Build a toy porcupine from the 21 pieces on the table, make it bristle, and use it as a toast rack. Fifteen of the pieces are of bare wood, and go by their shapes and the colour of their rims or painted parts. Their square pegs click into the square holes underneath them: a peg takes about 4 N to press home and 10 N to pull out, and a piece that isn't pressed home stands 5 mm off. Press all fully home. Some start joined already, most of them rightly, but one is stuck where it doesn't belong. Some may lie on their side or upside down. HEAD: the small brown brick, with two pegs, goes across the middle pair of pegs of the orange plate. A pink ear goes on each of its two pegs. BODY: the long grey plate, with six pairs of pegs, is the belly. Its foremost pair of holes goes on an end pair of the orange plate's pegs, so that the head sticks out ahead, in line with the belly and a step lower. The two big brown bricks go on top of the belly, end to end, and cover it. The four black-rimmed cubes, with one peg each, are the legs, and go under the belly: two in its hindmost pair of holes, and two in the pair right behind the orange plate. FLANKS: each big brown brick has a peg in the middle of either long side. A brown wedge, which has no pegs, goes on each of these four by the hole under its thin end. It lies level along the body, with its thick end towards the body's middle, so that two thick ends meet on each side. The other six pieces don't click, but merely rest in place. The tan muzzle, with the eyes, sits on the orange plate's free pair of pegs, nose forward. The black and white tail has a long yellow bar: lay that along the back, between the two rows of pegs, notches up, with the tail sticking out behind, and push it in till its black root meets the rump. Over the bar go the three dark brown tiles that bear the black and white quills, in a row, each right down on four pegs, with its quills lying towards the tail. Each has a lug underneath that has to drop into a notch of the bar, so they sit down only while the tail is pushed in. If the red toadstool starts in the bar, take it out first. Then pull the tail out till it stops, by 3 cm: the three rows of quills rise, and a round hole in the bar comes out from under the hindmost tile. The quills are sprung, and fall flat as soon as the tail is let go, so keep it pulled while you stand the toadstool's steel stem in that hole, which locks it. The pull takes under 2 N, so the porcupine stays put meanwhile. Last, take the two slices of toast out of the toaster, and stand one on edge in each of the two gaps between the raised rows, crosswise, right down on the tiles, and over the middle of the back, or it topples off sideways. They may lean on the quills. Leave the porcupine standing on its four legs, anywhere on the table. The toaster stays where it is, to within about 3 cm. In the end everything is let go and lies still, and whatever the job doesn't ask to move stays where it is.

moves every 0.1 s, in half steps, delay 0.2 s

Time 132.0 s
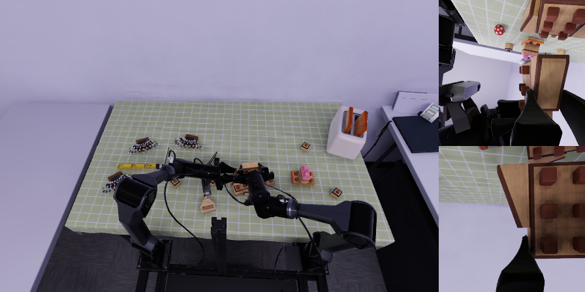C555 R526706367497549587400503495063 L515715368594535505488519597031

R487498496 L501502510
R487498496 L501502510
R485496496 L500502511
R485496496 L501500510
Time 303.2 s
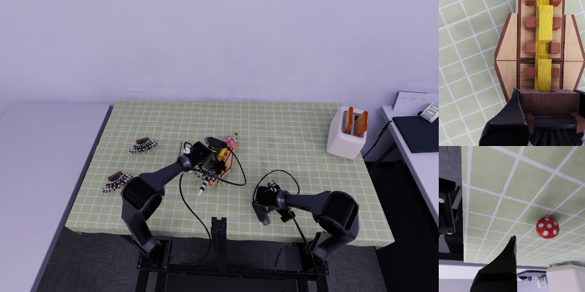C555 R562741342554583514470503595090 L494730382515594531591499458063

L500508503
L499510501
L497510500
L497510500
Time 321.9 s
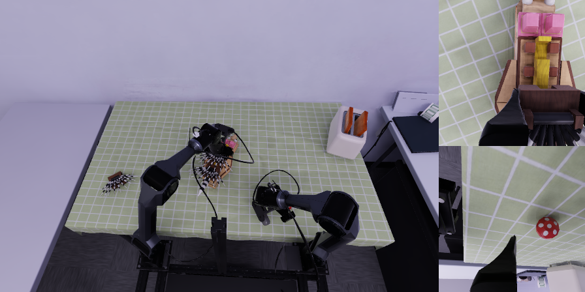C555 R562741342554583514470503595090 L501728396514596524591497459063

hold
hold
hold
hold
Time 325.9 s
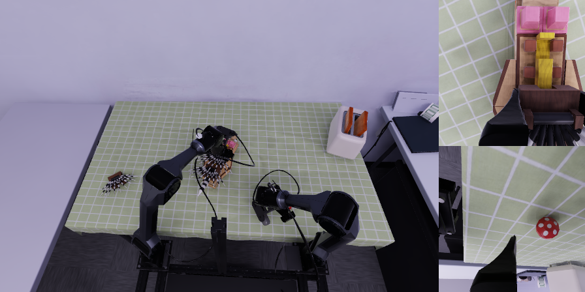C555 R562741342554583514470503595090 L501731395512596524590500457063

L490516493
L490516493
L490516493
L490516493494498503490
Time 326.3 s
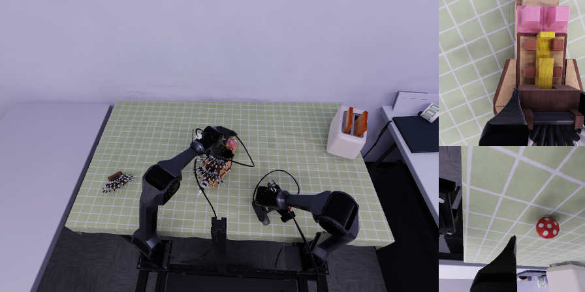C555 R562741342554583514470503595090 L501732395512596524590500457063

L492516494494498503490
L496514496494498503490
L497506497
L499500501
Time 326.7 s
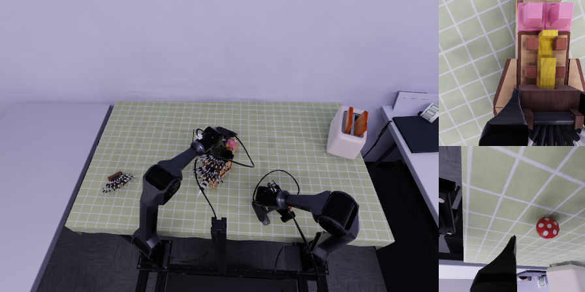C555 R562741342554583514470503595090 L501733395511597524590500457063

hold
hold
hold
hold
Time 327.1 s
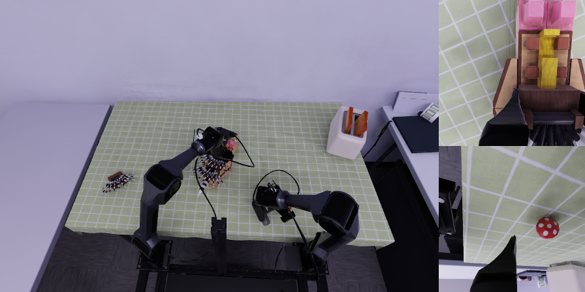C555 R562741342554583514470503595090 L501734395510597523590500457063

hold
hold
hold
hold
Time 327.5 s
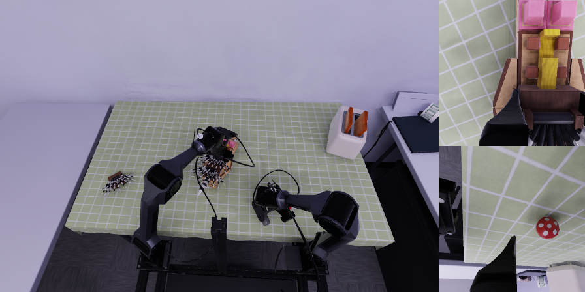C555 R562741342554583514470503595090 L501734395510597522590500457063

L500500500500500500515
L500500500500500500515
L500500500500500500513
L500494500
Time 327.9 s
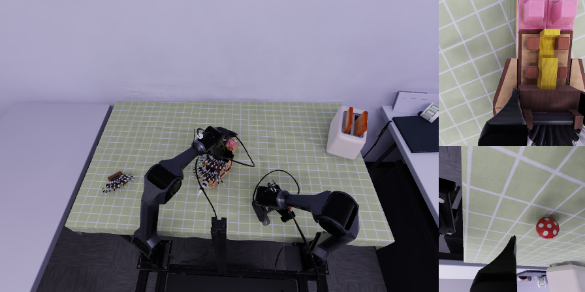C555 R562741342554583514470503595090 L500734395510597522590500457069

L501494499
L500494500
L500480497
L499468496
L494444491
L492422489504500499500
L474424508509496494508
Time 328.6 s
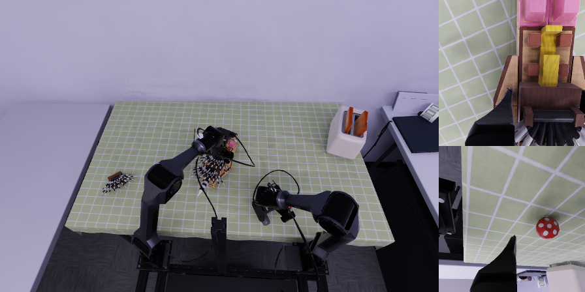C555 R562741342554583514470503595090 L500732394509597521591501458076

L457436531513492493508
L439456543511488495505
L429468547511486495500
L426474544509486494500
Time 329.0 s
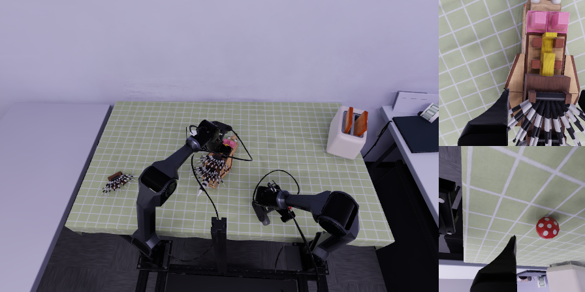C555 R562741342554583514470503595090 L495723396510597524592500461084

L424478540509486494500
L425486534507486496500
L423492530509484497500
L420494527509484497500
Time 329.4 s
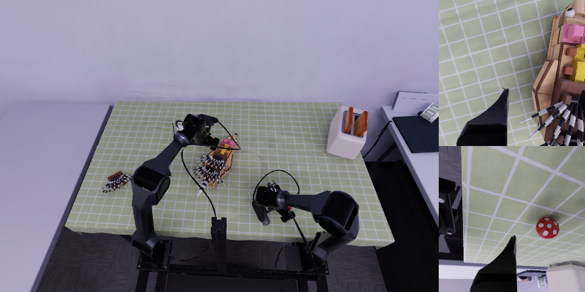C555 R562741342554583514470503595090 L483719403509596528595500470084

L419494526509484497500
L419496523507484496500
L416498520506482497500
L418500516506482497500
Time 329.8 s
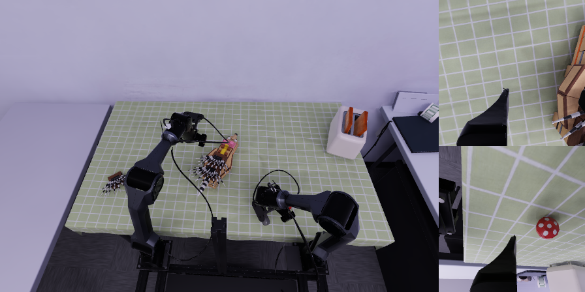C555 R562741342554583514470503595090 L469719408507595531598500480084

L416502512507482499500
L416502509507482499500
L416502506507482499500
L417504503507482499500
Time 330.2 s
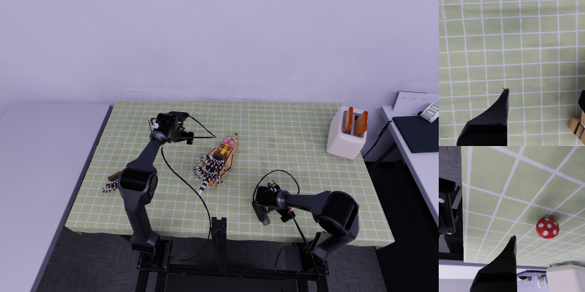C555 R562741342554583514470503595090 L455720410504595532600499491084

L418504502507482499500
L417506497506482500500
L417506495506482500500
L417508492506482500500
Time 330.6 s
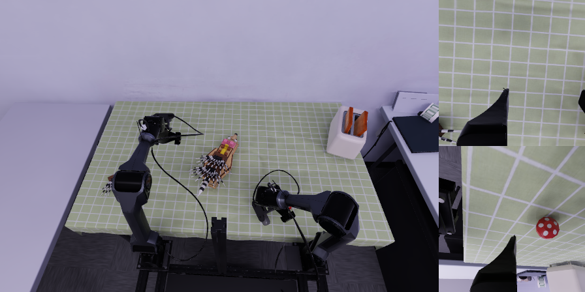C555 R562741342554583514470503595090 L441721410500594533600499503084

L417508489506482500500
L417510486506482500500
L418510482506480500500
L420512480506480500500
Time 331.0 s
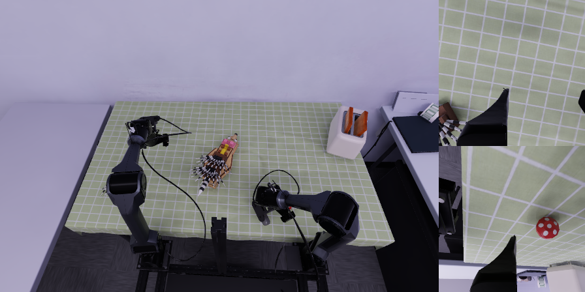C555 R562741342554583514470503595090 L426724408497594533599499514084

L421514476506480500500
L421514473506482500500
L423516472506482500500
L425516469506482500500
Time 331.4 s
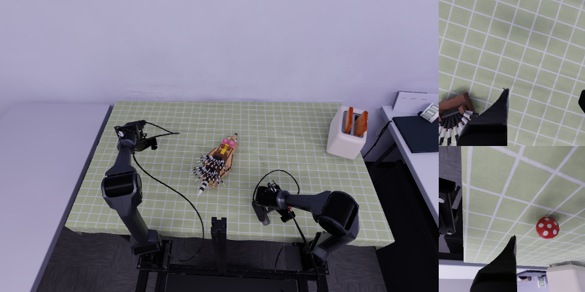C555 R562741342554583514470503595090 L413726404493594533596498526084

L426518466504480501500
L428520464504480501500
L428520461506480503500
L430522459506482503500
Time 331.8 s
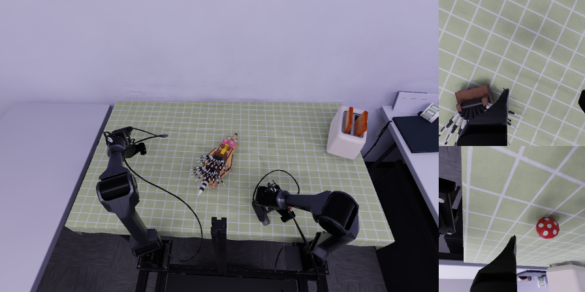C555 R562741342554583514470503595090 L400730399490594532593497538084

L431524458506482503500
L440526461504484501500
L450526465503486503500
L461522471503488503500
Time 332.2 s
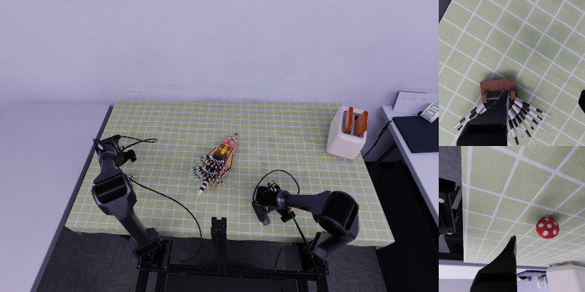C555 R562741342554583514470503595090 L389735392486594531588497548084

L473516481503492503500
L478516486503496503500
L480516488503496503500
L482518487
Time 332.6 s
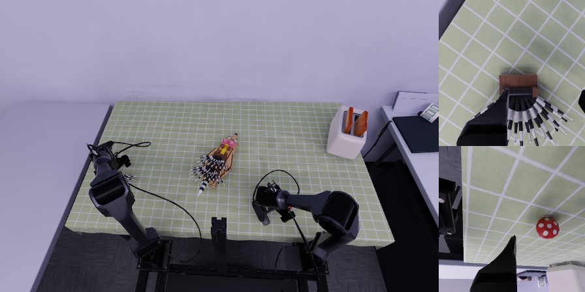C555 R562741342554583514470503595090 L383738387483594530584498554084

L483518488
L486518491501498501500
L486518491
L487518490500496500500
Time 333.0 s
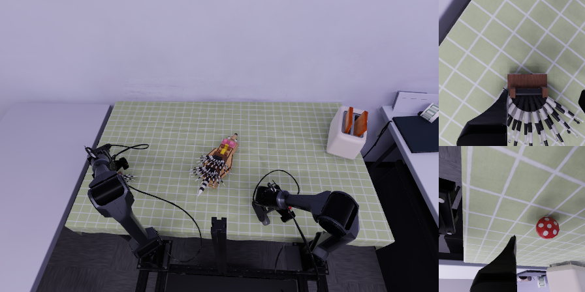C555 R562741342554583514470503595090 L380740385482593531583498555084

L487518490
L492514494
L494510497
L497506500
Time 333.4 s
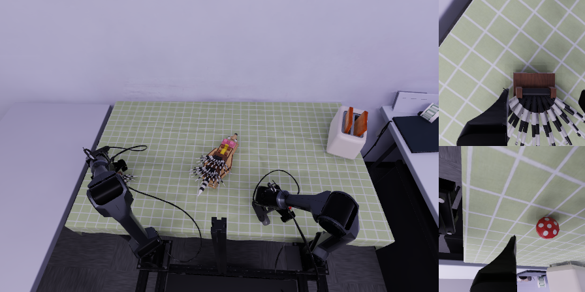C555 R562741342554583514470503595090 L379741383482594530582498557084

L497506500
L497506500
L497506500
L497506500
L497504500
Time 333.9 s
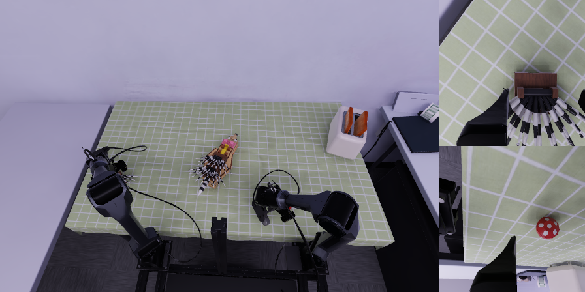C555 R562741342554583514470503595090 L379742383482594530582498557084

hold
hold
hold
hold
